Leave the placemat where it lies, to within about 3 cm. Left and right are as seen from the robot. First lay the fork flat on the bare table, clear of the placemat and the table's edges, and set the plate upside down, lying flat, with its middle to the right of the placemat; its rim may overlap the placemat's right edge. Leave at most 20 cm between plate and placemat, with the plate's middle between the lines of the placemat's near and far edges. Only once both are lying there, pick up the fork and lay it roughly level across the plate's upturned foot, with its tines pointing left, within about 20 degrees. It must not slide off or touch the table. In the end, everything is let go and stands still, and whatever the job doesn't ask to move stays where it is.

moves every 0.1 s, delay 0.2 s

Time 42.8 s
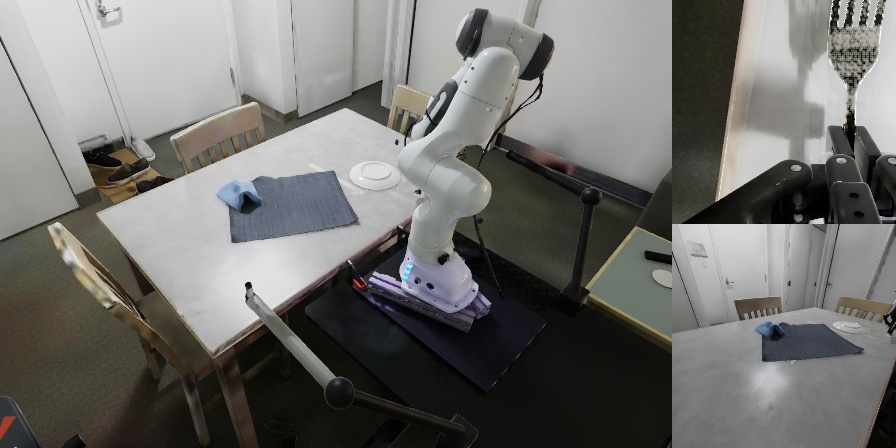C540 R583736586498600502419497559008e597584510

R503491485497497498492
R503491486497497498492
R504491489498498497492
R503492493499499497492
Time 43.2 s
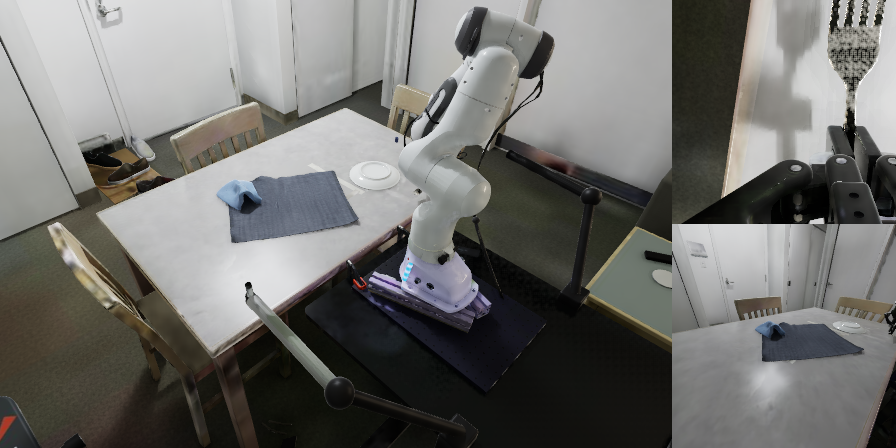C540 R583735584498600501419497559008e595583508

R502494496
R501497499
hold
R500502502
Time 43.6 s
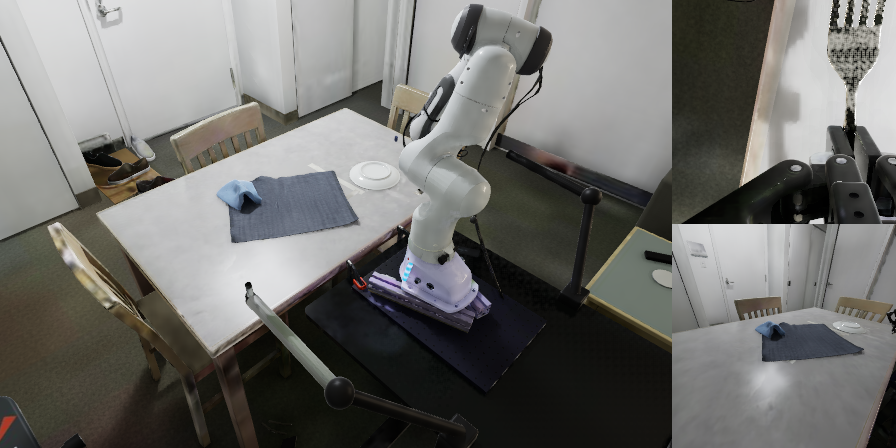C540 R584732582500600500418500558008e593581506

R499502502
R499503502
R499503502
R499502502
R499502502
R499502502
R499502502
R500502502
R500501503
